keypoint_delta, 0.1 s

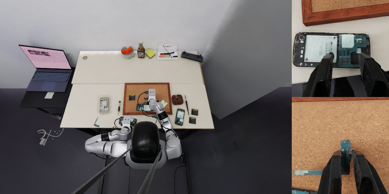R 31 943 464, -8 66 74, 100 6 6, 14. L -130 955 247, 9 77 64, 99 -1 -13, 33. Camera 1002, -1 90 44, 100 1 0

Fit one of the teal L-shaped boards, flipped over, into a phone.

R508491496472497491461507491 L499499501507497502499497505
